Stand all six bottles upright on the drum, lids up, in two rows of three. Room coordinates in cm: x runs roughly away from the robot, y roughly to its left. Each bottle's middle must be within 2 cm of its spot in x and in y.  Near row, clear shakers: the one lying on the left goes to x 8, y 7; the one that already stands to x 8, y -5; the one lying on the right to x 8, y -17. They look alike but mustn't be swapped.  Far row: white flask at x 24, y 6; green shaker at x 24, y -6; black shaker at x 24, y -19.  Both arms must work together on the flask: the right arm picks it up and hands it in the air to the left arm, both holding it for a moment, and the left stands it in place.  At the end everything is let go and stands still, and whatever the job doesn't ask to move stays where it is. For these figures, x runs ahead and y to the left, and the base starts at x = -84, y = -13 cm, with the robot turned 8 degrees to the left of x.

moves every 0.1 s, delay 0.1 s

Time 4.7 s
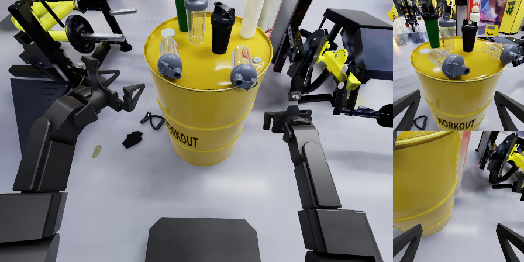C559 R576632347510554584599488496099e578609229 L452592349555518581583500444099e408598237

B518509490
B518509490
B518509490
B518509490
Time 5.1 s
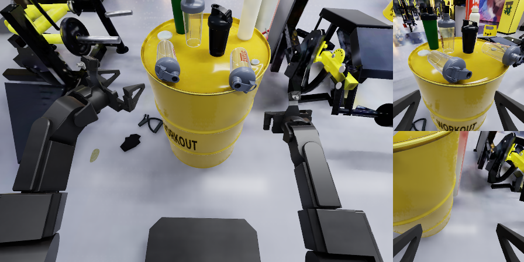C559 R577629352512554583599488494099e577606234 L452589356556518581582500443099e407595244

B518509490
B518509490
B518509490
B518509490
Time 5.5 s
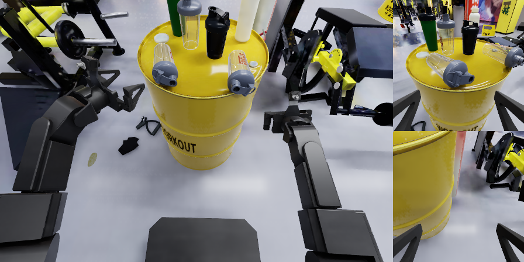C560 R577631345511554584599488496099e579608228 L452591348555518581583500444099e409597236

B518509490
B518509490
B518509490
B518509490
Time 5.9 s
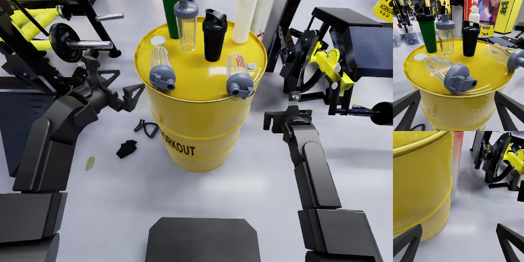C559 R575632346511554584599488495099e576609228 L450592349556518581583500444099e406598236

B518510490
B518510490
B518510490
B519509490
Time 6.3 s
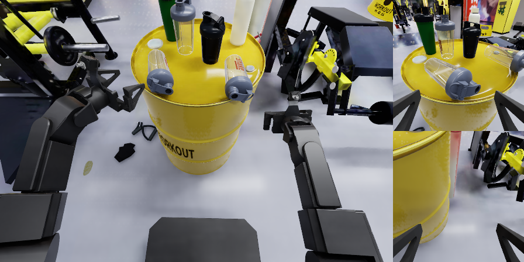C559 R579633349511554584599488495099e581610232 L455593353556518581582500443099e411599241

B519509490
B518509490
B518509490
B518509490
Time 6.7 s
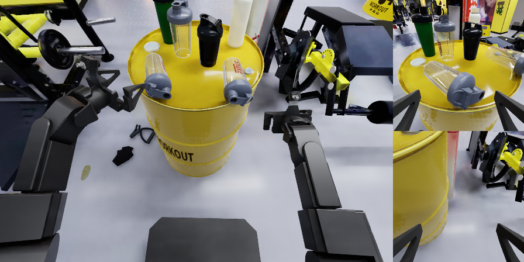C559 R578629348511554584599488495099e580606230 L454589351556518581582500443099e410595239

B518509490
B518509490
B518509490
B518509490
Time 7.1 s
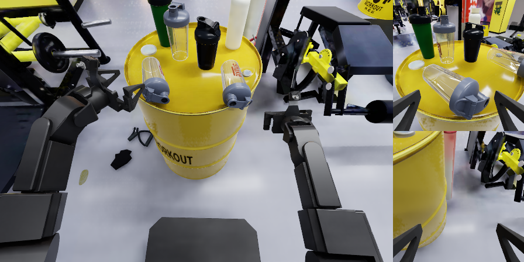C559 R575631348510554584599488496099e578608231 L450591351555518582583500444099e408597238

B518509490
B518509490
B518510490
B518510490
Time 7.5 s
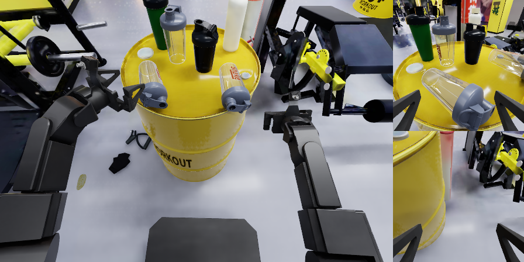C559 R578630349510554584599488496099e581607231 L453589351555518582583500444099e411595238

B518510490
B518509490
B518509490
B518509490
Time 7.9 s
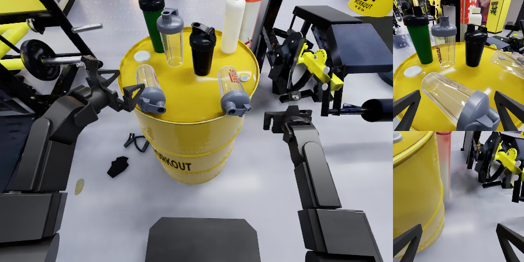C559 R577631346511554583599488495099e578608228 L452591350556518581582500443099e408597237

B518509490
B518509490
B518509489
B518509490
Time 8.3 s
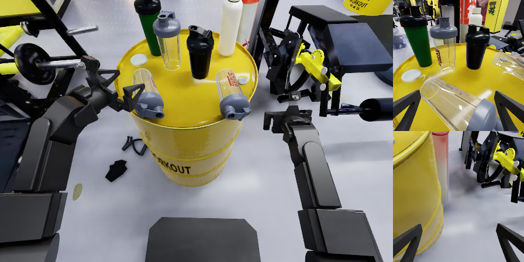C559 R578630349511554584599488496099e580608232 L453590352555518581583500444099e410596240

B518509490
B518510490
B518510490
B518510490
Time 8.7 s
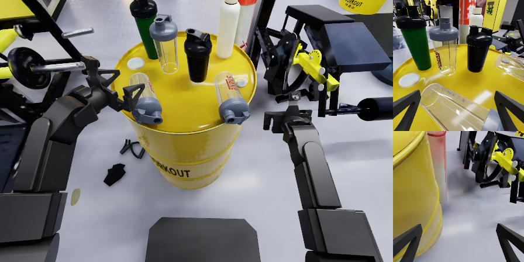C559 R579632347510554584599488496099e581609230 L454592350555518581583500444099e411598238

B518509490
B518509490
B518509490
B518509490
